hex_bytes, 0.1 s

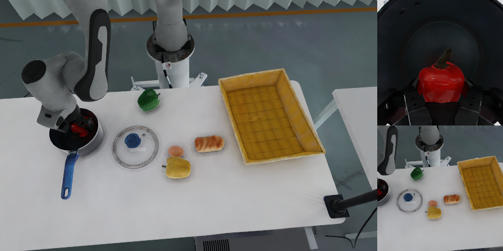R -410 834 425, 0 100 1, -95 -1 32, 57. Camera 882, 0 89 46, 100 0 0

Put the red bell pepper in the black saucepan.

7FD80080A800800800349
